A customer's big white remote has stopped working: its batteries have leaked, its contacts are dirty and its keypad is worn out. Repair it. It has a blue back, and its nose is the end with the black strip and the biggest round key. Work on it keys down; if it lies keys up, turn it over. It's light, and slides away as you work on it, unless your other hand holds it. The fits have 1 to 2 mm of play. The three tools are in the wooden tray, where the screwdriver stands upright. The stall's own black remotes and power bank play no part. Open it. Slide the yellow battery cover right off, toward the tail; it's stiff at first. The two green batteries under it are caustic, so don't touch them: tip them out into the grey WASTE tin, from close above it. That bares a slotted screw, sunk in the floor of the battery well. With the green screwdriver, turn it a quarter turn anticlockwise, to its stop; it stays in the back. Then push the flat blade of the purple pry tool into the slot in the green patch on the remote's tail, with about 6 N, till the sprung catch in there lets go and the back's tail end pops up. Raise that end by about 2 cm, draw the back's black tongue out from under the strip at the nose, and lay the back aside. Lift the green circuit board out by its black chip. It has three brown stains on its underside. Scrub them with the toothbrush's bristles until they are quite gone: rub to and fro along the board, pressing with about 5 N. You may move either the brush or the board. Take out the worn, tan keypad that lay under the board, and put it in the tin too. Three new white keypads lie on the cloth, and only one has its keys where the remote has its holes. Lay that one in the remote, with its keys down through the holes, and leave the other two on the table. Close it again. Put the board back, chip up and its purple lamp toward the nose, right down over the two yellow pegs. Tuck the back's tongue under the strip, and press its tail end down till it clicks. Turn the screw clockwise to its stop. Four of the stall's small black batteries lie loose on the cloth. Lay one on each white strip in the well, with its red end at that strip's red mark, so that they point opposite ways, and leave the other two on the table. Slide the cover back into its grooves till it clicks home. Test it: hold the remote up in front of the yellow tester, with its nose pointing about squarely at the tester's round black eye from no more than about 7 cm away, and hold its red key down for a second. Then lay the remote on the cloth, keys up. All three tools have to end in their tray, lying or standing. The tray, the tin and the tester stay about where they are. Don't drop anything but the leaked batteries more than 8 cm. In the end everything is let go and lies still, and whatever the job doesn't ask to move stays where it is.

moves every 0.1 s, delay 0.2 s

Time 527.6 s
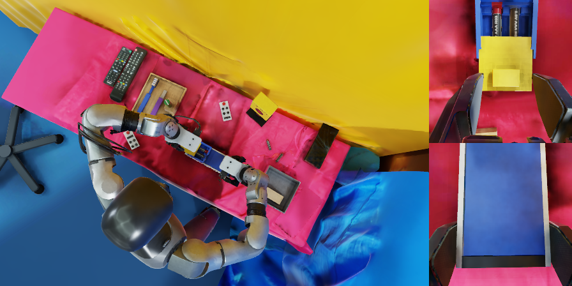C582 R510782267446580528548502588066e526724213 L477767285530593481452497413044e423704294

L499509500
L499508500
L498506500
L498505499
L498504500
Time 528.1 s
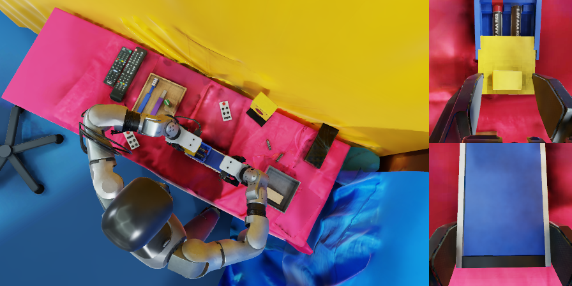C582 R510782267446580528548502588066e526724213 L477769285530593481452497413044e424705294

L498504500
L498503500
L498503499
L498503499
L498503499
L498503499
L498503499
L498503499
L498503499
L498502500
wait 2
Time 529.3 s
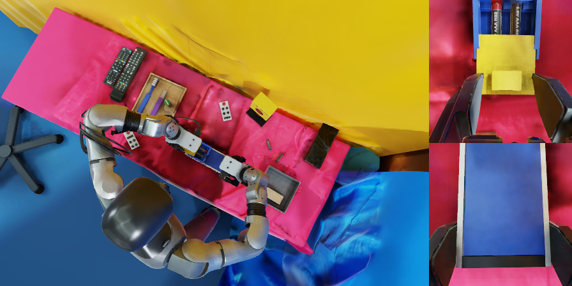C582 R510782267446580528548502588066e526724213 L476770284529594480452497412044e424705294

hold
L500501500500500500460
L500501501500500500460
L500500500500500500471
L499500500500500500474
L499501500500500500474
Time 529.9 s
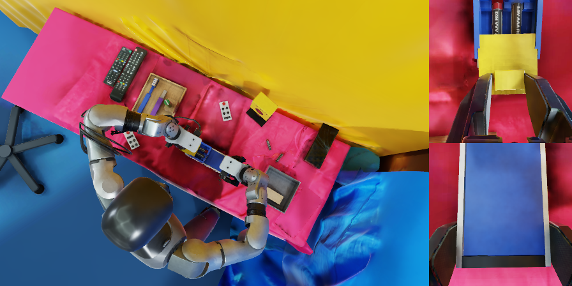C582 R510782267446580528548502588066e526724213 L476770285530594481452497412028e424705294

L499500500500500500474
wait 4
L500501501499499499490
L500501500498499497490
L501502500498500496490
L501501499498500496490
L503501498498501497490
L505500497
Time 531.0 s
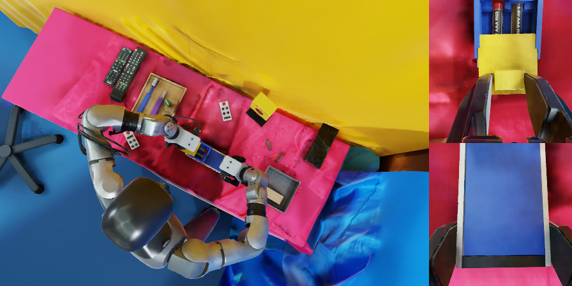C582 R510783267446580528548502587066e526724213 L476771285533592479452497412028e422706294

L506500496
L507499495
L507499495499500498490
L507499495
L507499495
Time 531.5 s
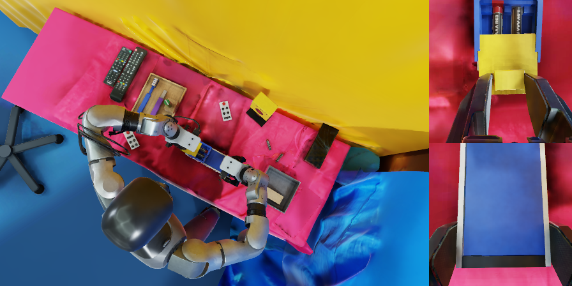C582 R510783267446580528548502587066e527724213 L477771284534591478452497412028e422707294

L508498494
L508498494
L507498495
L507498496
L506498496
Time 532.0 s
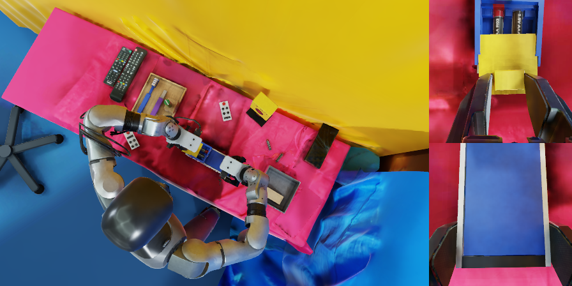C582 R510783267446580528548502587066e527724213 L478771284534592479453497412028e423707294

L506498496499502498490
L500500500500500500490
hold
L501500498
L501500498
L501500499499501499490
L502501499498502498490
L502501499498503497490
L501501499497503496490
L500501500497503496490
L501501500497503496490
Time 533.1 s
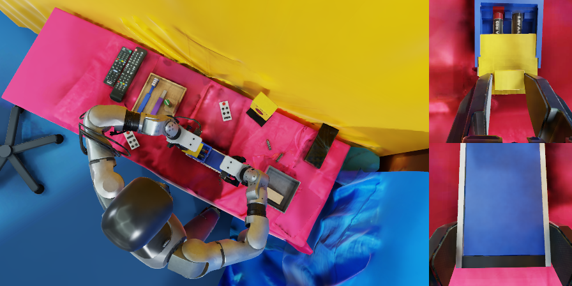C582 R510783267446580528548502587066e527724213 L478771284536590476452496412028e422707294

L501501500498503497490
L501500499498503497490
L503500498498502498490
L504500498
L506499496
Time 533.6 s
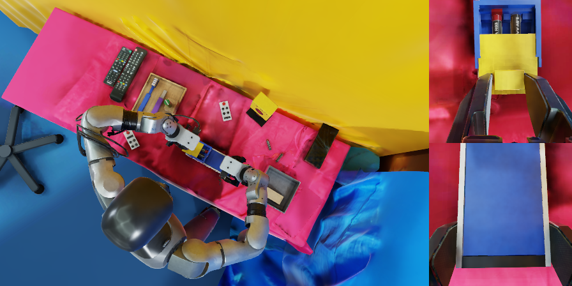C582 R510783267446580528549502587066e527724213 L479772284539588472449496414028e421708294

L506499495
L507499495
L506499496
L506499496
L506498496
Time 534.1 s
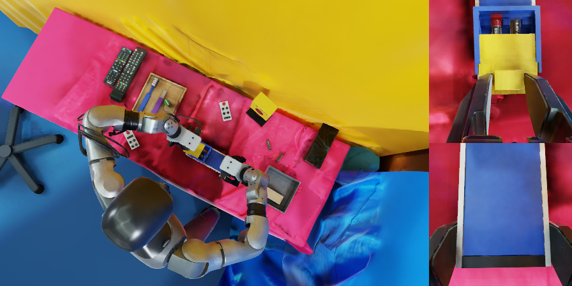C582 R510783267446580528549502587066e527724213 L480772283539587471448495415028e422708294

L507498496
L507498495499500499490
L507498495
L507498496
L506498496
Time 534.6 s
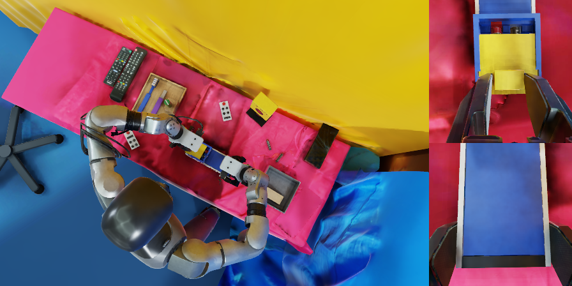C582 R510783267446580528549502587066e527724213 L481772283539587471449495414028e423709294

L504498497
L504498497
L504498497
L504498497
L504498497
L504498497
L503498497
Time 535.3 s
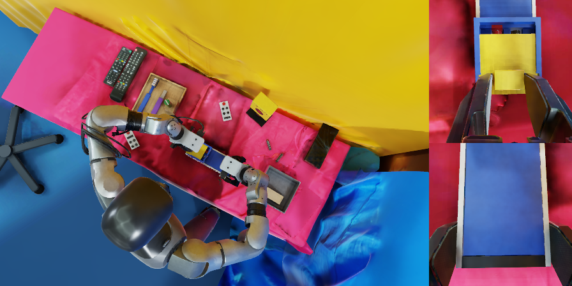C582 R510783267446580528549502587066e527724213 L482772282539587471449495414028e424709294

L502498498
L502498499
L502498499
L502499499
L502499499
L502498499
L502498499
L502499499
L502499499
L501499499
L501499499
L501498499
hold
L501499500
L501499499
L501499500
L501499500
L503498499
L505498498
L506498497
L506498497
L506498498
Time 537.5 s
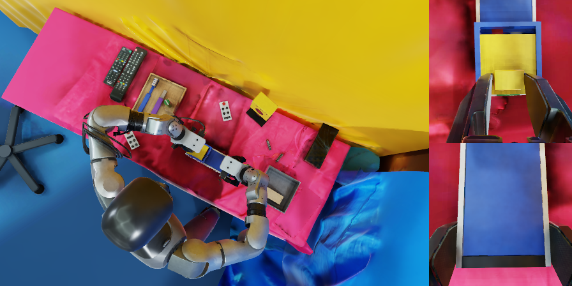C582 R510783267446580528549502587066e527724213 L483772282539587471449495414028e425709294

L506498498
L506498498
L507498496
L508498497
L508497497
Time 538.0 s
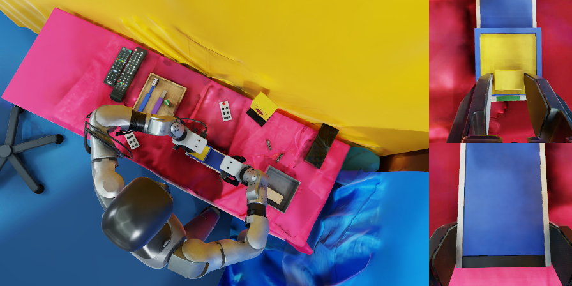C582 R510783267446580528549502587066e527724213 L484772281539588471449494414028e426709295

L507497497500501497490
L507498496500501497490
L506498497500501497490
L506498497500501497490
L506498497500501497490
L506498497500501497490
L506498497500501497490
L503499499
L499500501
L500500500501501498518
L501500499501502498518
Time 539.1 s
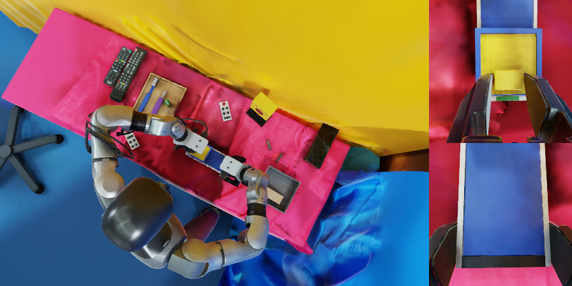C582 R510783267446580528549502587066e527724213 L485772281538588472450494414028e427709295

L500500499501501500515
hold
hold
hold
hold
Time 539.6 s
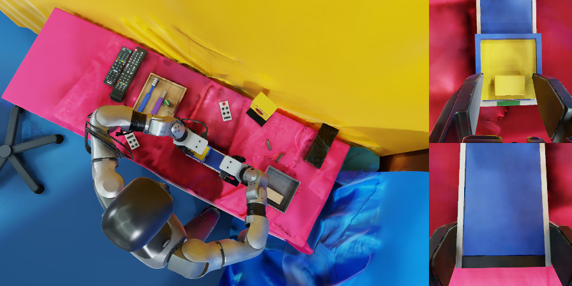C582 R510783267446579528548502587066e526725213 L485772281540587471449495414044e426709295

L496478503
L493456506
L494463503
L496484497
L498499496
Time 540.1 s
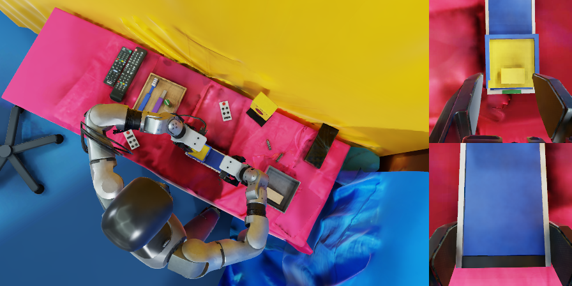C582 R510783267446579528548502587066e526725213 L484763283540588474449498414044e425705294

hold
hold
hold
L502496499491498499538
L505493499483496499538
L508491500478494498524
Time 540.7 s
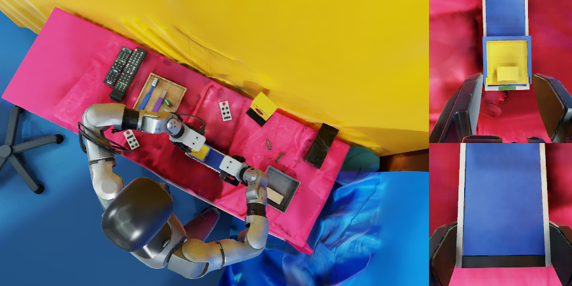C582 R510783267446579528548502587066e526724213 L483761282539587471448495414051e424703294

L509490500477493498506
L510489499477493497500
L510489500477493497500
L510488500476493498500
L510488500476493498500
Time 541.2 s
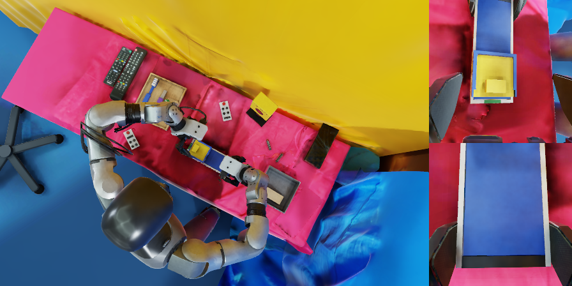C582 R510783267446580528548502587066e526724213 L486757281544574449455469416081e425706295

L510488501477493498500
L509489501477493498500
L509488501477493498500
L509488502477493498500
L509488502476493498500
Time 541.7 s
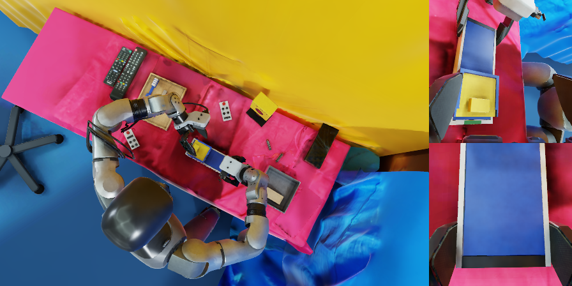C582 R510783267446580528548502587066e526724213 L490753280550553431462442428081e429710295

L509488502476492498500
L508488502477492498500
L508488502477493498500
L509488502476493498500
L509488502476493499500
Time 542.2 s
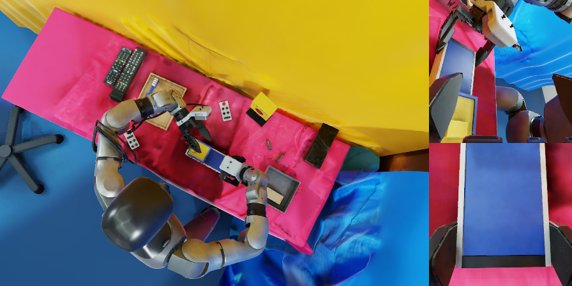C582 R510783267446580528548502587066e526724213 L493748280558526423466421448081e433714294

L508488503476492499500
L508488502477493499500
L505492502485495499500
L503495502493497499500
L500499502
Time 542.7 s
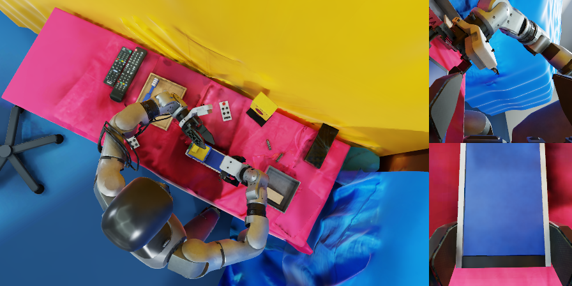C582 R510783267446580528548502587066e526724213 L497743280565499424469409474081e437719293

hold
hold
L500500502
L500500502
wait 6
R500485500
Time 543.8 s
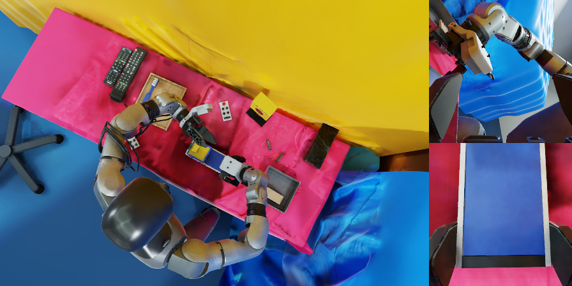C582 R510783267446580528548502587066e527724212 L498742280567495426468408477081e437720293

R500470500
R500468502507498497490
R497473506516495495490
R499480506521494492490
R500481506522493491490
R500480507523493491490
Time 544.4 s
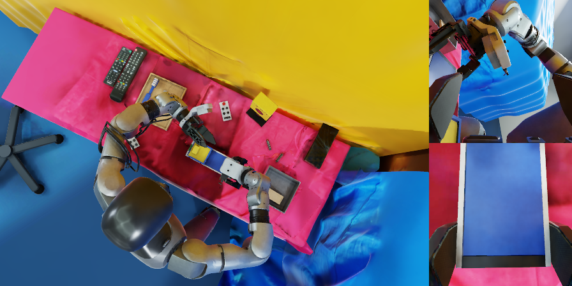C582 R511775265450580532547494588066e529720207 L498743280567495426468408477081e437720293

R501480507523493491490
R501480507524493490490
R501480507524493490490
R501479507524493490490
R501479507523493491490
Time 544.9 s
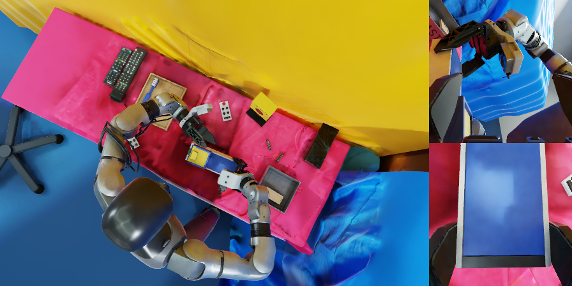C582 R513769266457574551535461585066e530717199 L498743280567495426468408477081e437720293

R501479506523493491490
R501479505523493491490
R501479504523493490490
R501479505524493491490
R501479504524493491490
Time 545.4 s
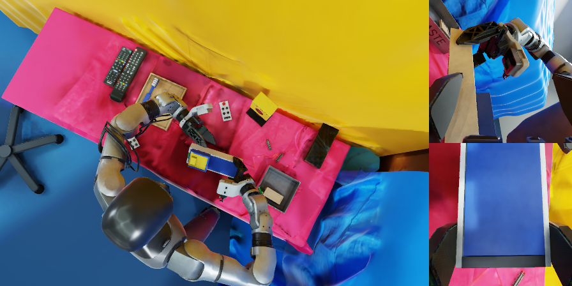C582 R514763267461562568520433572066e529715193 L498743280567495426468408477081e437720293

R502480504523494491490
R504480503522495490490
R504480503523494490490
R504480502523494490490
R504480502523494491490
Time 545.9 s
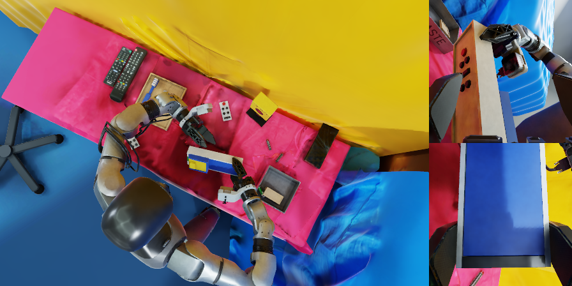C582 R515756268461544581503413548066e529714190 L498743280567495426469408477081e437720293

R503480502523494491490
R504480502523495491490
R504481502522495491490
R504480502523495491490
R505480502523495491490
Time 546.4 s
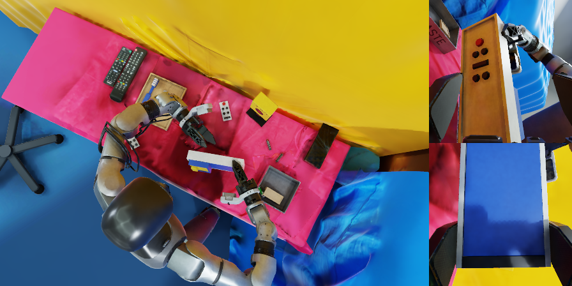C582 R516750268457523587486403519066e528715189 L498743280567495426469408477081e437720293

R504480501523495491490
R504480500523495491490
R504480500523495491490
R504485500516497494490
R503490501509499497490
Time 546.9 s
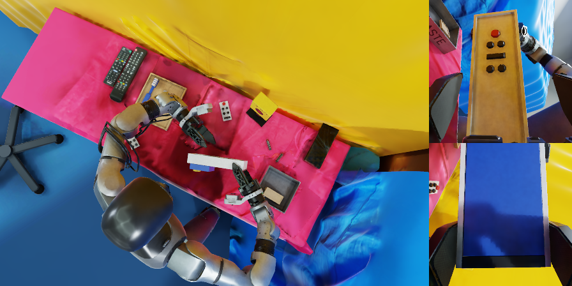C582 R517743268451503587473404488066e527718190 L498743280567495426469408477081e437720293

R502492501505500499490
R502492502504500500490
R502492502504500500490
R501492501504500501490
R500493501504500501490
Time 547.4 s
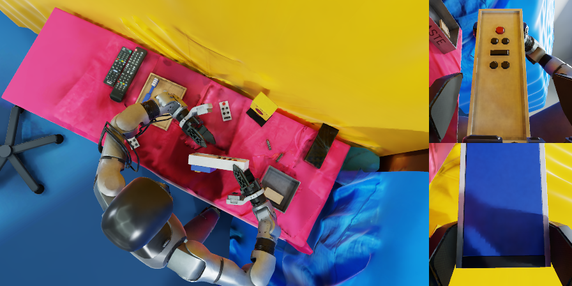C582 R518742268449498586469407480066e527719190 L498743280567495426469408477081e437720293

R500493501504500501490
R500494501504500501490
R501494501503500501490
R501494501503500501490
R501494501503500501490
R501494501503500501490
R501493501503500501490
R501493501503500501490
R500493501503500501490
R501493501504500501490
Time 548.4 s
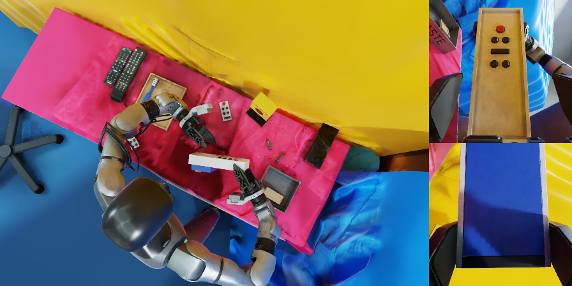C582 R518742268449498586469407480066e527719191 L498743280567495426469408477081e437720293

R501493501504500501490
R501493501504500501490
R501494501503500500490
R500494501503500500490
R500495501
R500495501
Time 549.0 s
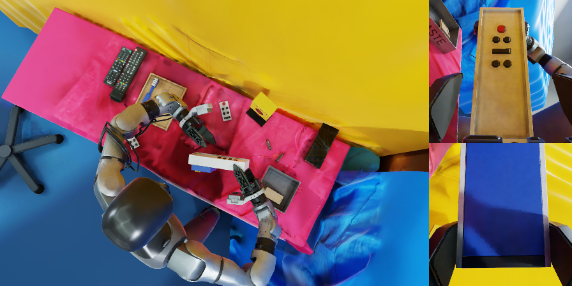C582 R518741268449497586470407479066e527719191 L498743280567495426469408477081e437720293

R500496501
R501496501
R501496500
R501496500
R501496500
R501497500
R501497500
R501497500
R501497500
R501497500
R501497501 L500502495
R501497501 L499504491499500501500
R501497500 L500505487
R501497500 L501503487
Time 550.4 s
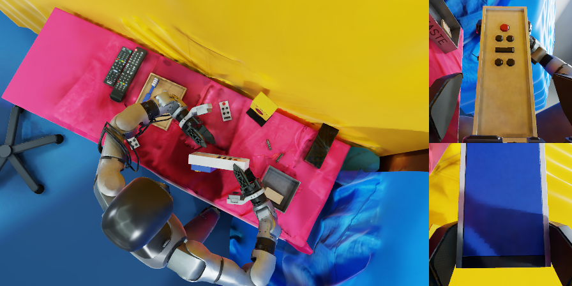C582 R518741268449496586470407478066e527719191 L497744280567496426470408477081e436720293

R501497500 L501502490
R501498500 L503499491e494510497
R501498500 L505499492e495511496
L506497492
L506496492
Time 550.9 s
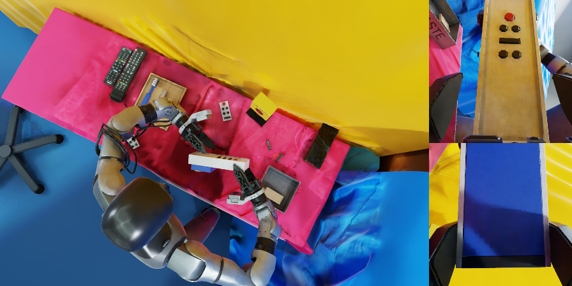C582 R518740268449496586470407477066e527719191 L497746275568495427471407478081e433723292

L505498491
L505499491
L505498492
L504498492e499508496
L504498492e499509496
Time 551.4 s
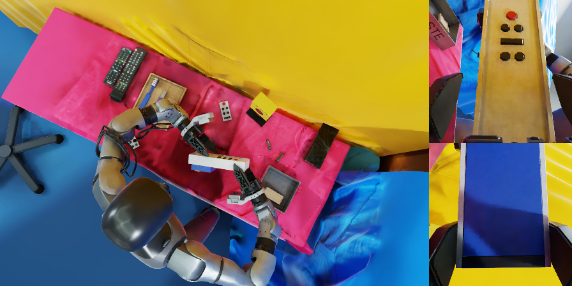C582 R518740268449495586470408477066e527719191 L499746273568496427470407477081e433725291

L504498493
L504497494
L504499493
L504499492
L504498492
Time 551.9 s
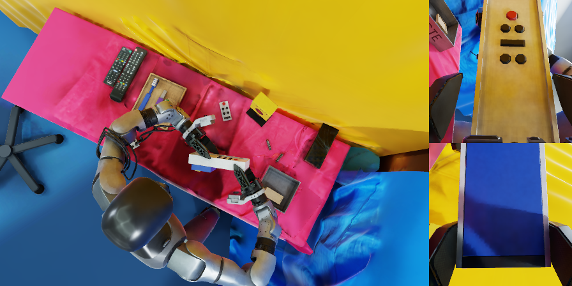C582 R518740268449495586470408477066e527719191 L500746272568496427470407477081e433727290

L503497493
L504497493e500508496
L504497493e500509496
L502498494
L501498497
